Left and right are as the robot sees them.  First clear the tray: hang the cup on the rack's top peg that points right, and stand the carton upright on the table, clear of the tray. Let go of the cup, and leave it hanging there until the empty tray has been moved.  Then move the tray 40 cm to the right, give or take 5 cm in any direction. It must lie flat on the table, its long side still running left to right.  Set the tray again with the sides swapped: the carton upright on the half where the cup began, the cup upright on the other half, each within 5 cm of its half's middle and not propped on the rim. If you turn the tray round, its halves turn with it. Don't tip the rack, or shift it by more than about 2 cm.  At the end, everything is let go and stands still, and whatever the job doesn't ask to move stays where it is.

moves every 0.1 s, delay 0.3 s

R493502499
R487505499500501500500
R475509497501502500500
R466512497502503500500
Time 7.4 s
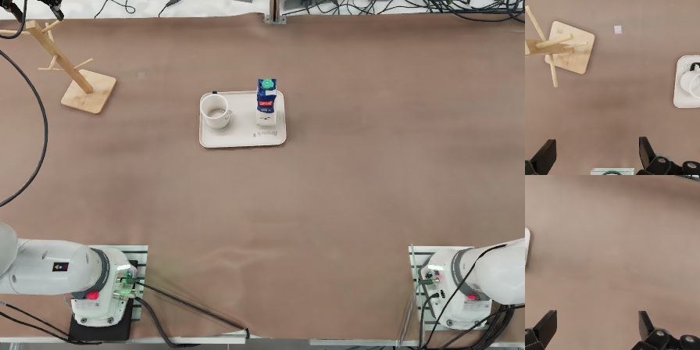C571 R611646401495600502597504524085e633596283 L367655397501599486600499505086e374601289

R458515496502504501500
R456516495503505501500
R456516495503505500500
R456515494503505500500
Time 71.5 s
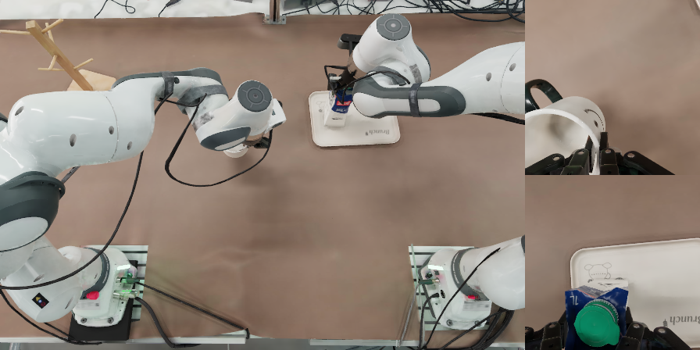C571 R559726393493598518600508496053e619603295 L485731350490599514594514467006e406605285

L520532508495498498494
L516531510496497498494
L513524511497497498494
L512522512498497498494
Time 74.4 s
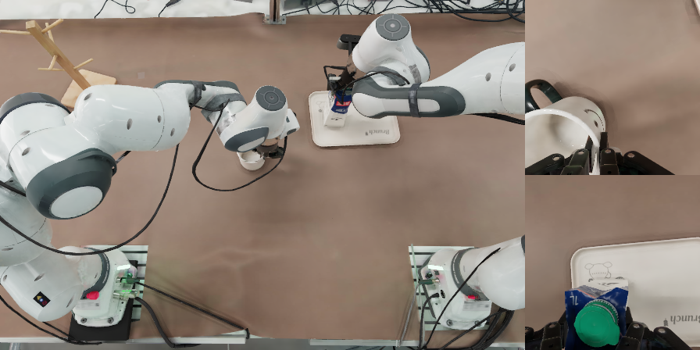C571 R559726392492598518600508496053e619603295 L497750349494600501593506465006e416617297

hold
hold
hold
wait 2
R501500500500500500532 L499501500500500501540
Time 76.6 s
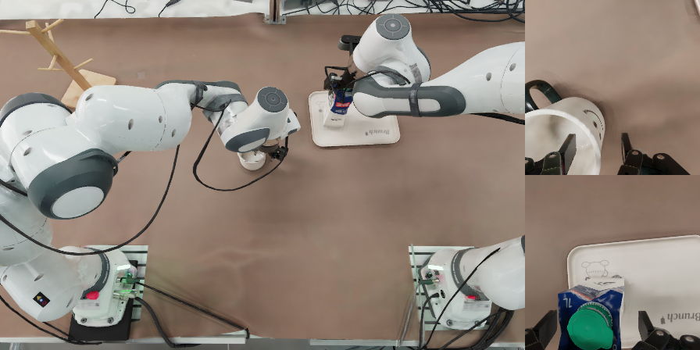C571 R560727392493598517600507496085e619603294 L497751349494600502594506466050e416617297

R500481496 L498477500
R501478494 L498468500
R502477492 L495462498
R502477490 L492458496
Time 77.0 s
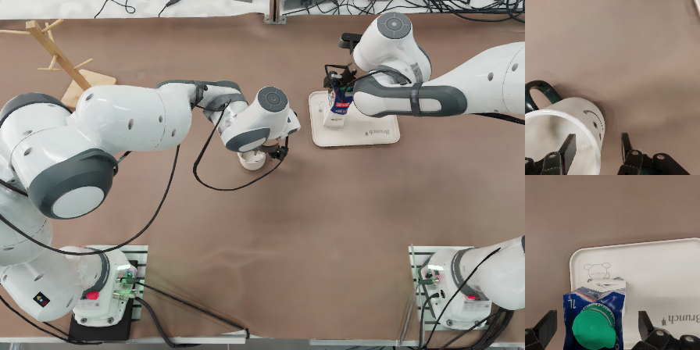C571 R560725393493598518600508496085e620602294 L497750349494600502594507466050e416617297

R503474488 L483459494
R502471487 L475462493
R497467484496498500500 L463468492497501499500
R492464481495497500500 L453474490496501498500
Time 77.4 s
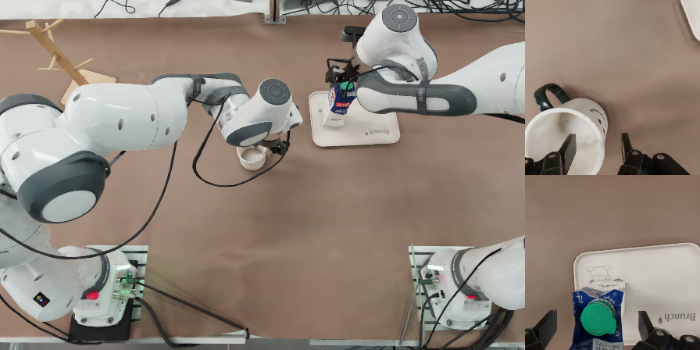C571 R560718393493598520600508496085e621600290 L497742351493600504594508467050e414614294

R478473478493494499500 L446477488496501498500
R467483477491492499500 L444478486496501498500
R458494477490490499500 L445478485497501497500
R454501479489490499500 L447478485497501497500
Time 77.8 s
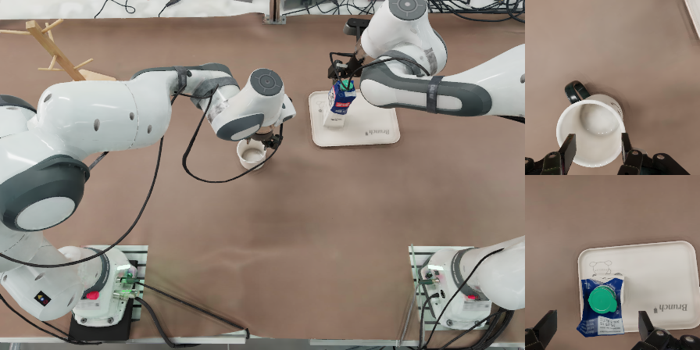C571 R559708389493598518600508497085e623598285 L490734352491600505594510467050e409609291

R452507482489490499500 L448478486498501496500
R451512485489491499500 L449479487498501496500
R451518486490492499465 L449479487498501496500
R451521486491493500465 L448480488498501496500
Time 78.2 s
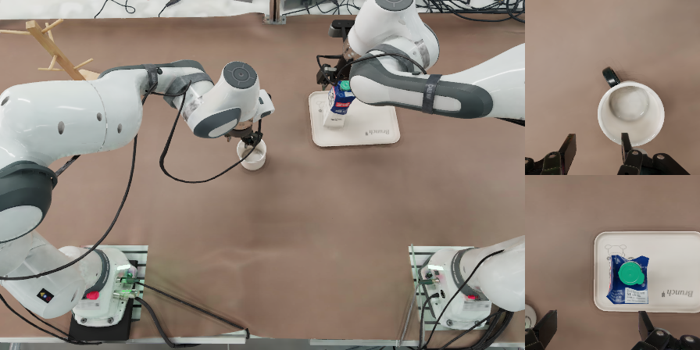C571 R551703382493599512600506505085e622597283 L477730352490599503594510467050e402604286

R453525486493495500465 L448480488499501496500
R455527485494497500481 L448480488499501496500
R457529484495499500500 L449480488499501496500
R458530484496501500500 L450480488499501496500
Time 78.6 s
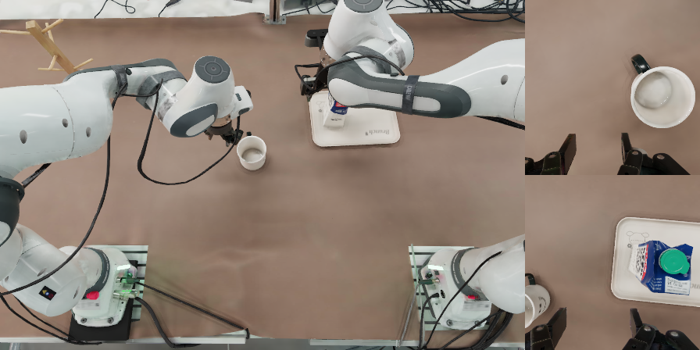C571 R537706375494600504599506514061e617601288 L462725352490599503594510467050e394599278

R458532485497502500500 L453481487498501496500
R458533487 L455482487498500496500
R458534488 L460484486498500496500
R459534489 L465485486498501496500
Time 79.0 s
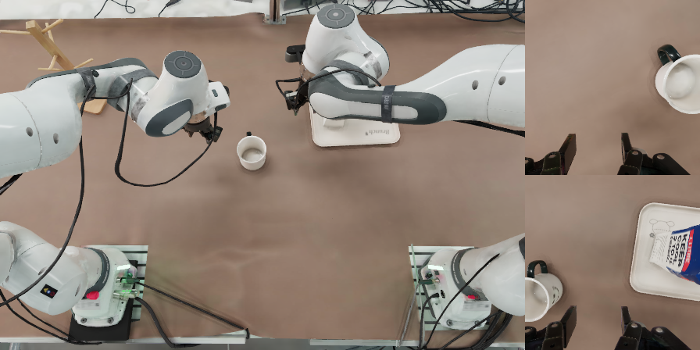C571 R526713368494600500598506517049e612604291 L448721352490599504594511466050e387596270

R461533491 L470487486498501496500
R463531492 L474488486498501495500
R466528494 L478490487498501495500
R469526496 L480491487498501495500
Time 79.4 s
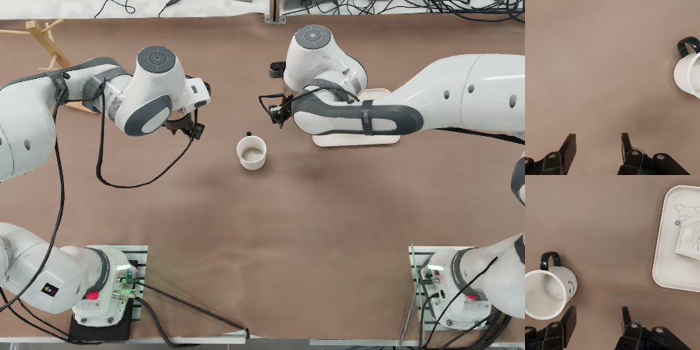C571 R515721361493600498598507517049e606607294 L437717352490599504594511467050e382595264

R477520501 L485492487498501496500
R480518502 L487493487498501496500
R481517502 L488493488498501496500
R484515503 L490494488498501496500
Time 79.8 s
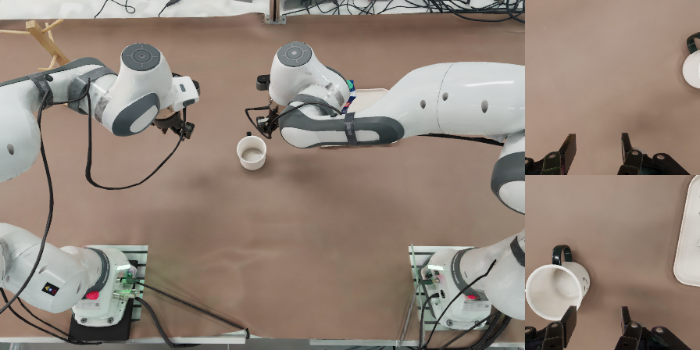C571 R507727356494600498598507517049e601611296 L432715352490599504594510467050e379594260

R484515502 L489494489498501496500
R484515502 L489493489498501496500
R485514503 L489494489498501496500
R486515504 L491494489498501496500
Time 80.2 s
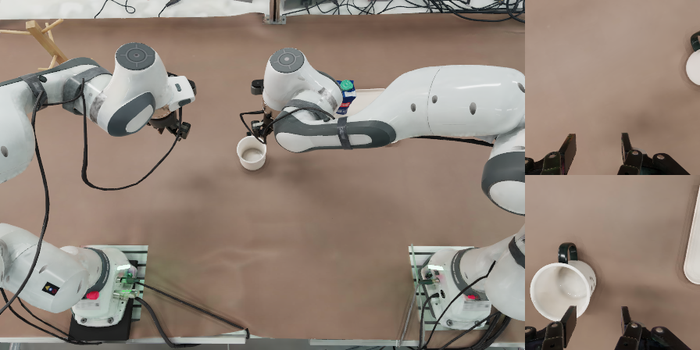C571 R504729355493600498598507517049e599613297 L430715351490599503594511467050e378594259

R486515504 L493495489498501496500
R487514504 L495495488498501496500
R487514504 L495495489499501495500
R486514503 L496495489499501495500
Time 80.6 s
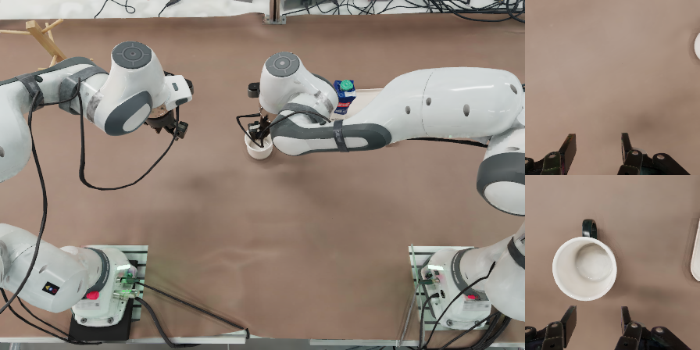C571 R502731353493600498598507517049e598614297 L428714351490599503594511467050e378594258

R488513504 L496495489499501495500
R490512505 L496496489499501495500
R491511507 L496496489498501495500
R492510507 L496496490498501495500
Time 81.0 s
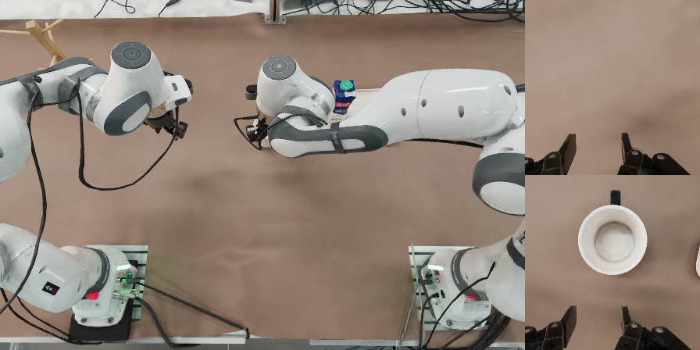C571 R501732353493600497598507517049e597615297 L428714351490599503594511467050e378594258

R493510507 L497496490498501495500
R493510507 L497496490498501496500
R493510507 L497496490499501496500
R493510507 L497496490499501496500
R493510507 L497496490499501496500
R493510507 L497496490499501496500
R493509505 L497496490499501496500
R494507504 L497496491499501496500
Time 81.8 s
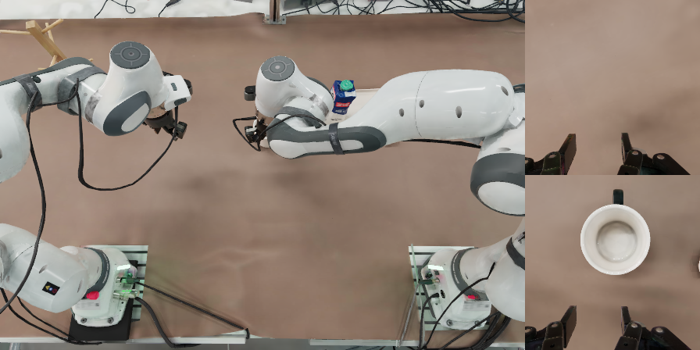C571 R500732353493600498598507516049e596615298 L427714351490599503594510467050e377594258

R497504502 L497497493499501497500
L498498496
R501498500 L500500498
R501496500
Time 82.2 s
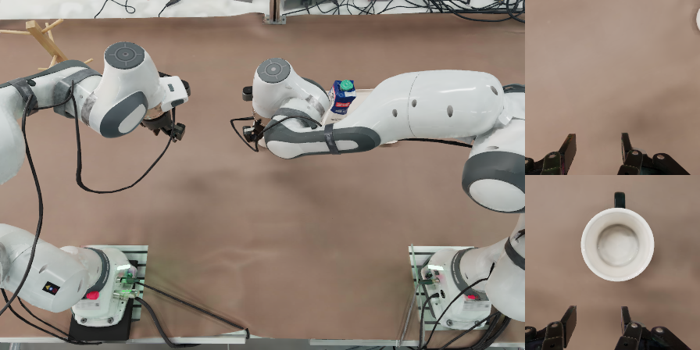C571 R498735354494600498599506515049e595618299 L427713349492600502594508466050e376594256

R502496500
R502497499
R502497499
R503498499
